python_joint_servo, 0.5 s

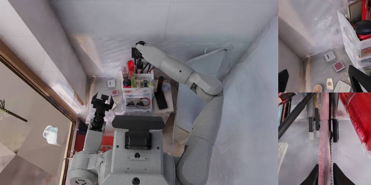R joints -86 -25 87 80 34 32 69, 734 28 377, 42 8 -90, -6 100 6, 21. L joints -25 16 0 -140 -5 45 2, 450 243 312, 95 0 -32, -10 -94 -31, 89. Camera -30 -15 1413, 42 3 -91, 5 -100 -1
right.servo_j([-1.495, -0.428, 1.522, 1.403, 0.600, 0.563, 1.204])
right.gripper.move(0.021)
left.servo_j([-0.436, 0.286, 0.000, -2.452, -0.081, 0.777, 0.028])
left.gripper.move(0.089)

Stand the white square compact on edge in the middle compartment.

right.servo_j([-1.514, -0.447, 1.510, 1.444, 0.563, 0.557, 1.242])
right.gripper.move(0.022)
left.servo_j([-0.456, 0.322, 0.048, -2.414, -0.021, 0.755, 0.118])
